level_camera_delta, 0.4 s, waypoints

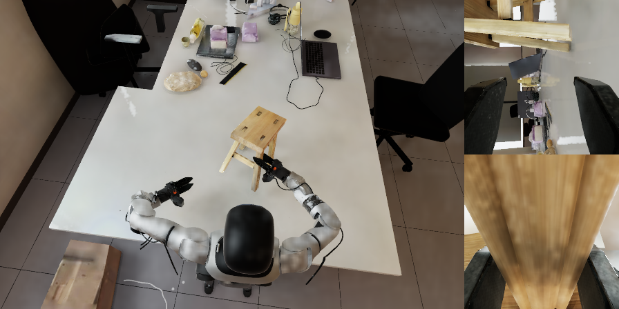R 121 861 511, -81 -12 58, -48 -43 -76, 35. L -139 943 438, 84 10 53, -6 99 -9, 39. Camera 1057, 2 86 52, 100 -3 0

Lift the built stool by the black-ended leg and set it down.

R504457498459500528465 L500500500500500500501
